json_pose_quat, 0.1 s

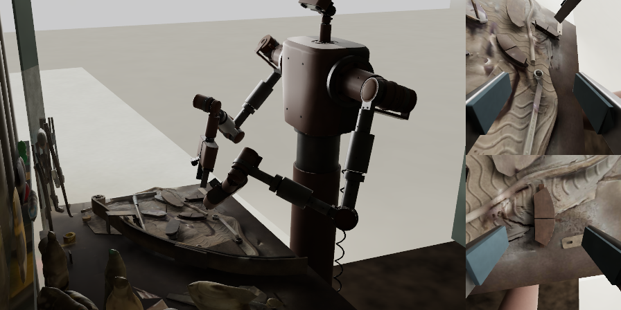R 402 -164 80, 20 -2 -98, -11 -99 0, 75. L 420 86 111, -7 -79 -61, -90 -21 37, 61. Camera 956 1670 880, -33 -88 -34, -94 35 0
{"right": {"position": [0.402, -0.164, 0.080], "rotation": [0.006, 0.993, -0.053, 0.103], "gripper": 0.075}, "left": {"position": [0.420, 0.086, 0.111], "rotation": [0.389, 0.747, -0.496, 0.210], "gripper": 0.061}}

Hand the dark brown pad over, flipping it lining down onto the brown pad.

{"right": {"gripper": 0.074}, "left": {"gripper": 0.062}}
